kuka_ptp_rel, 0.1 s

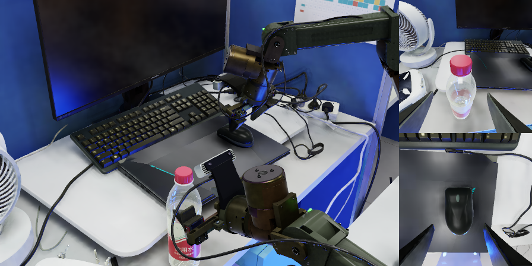R joints 40 118 110 -66 15 39, 383 -41 88, 33 -2 -94, -2 -100 1, 78. L joints -4 9 16 -24 -1 1, 226 288 125, 95 -5 -30, -6 -100 0, 87. Camera -214 755 653, 59 -63 -51, -73 -68 0

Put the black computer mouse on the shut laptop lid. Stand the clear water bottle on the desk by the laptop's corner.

R: PTP_REL {A1 0.35, A2 -0.16, A3 1.78, A4 -1.93, A5 0.10, A6 0.33}
R: GRIP(78.0)
L: PTP_REL {A1 0.27, A2 0.22, A3 2.71, A4 -2.40, A5 0.19, A6 0.05}
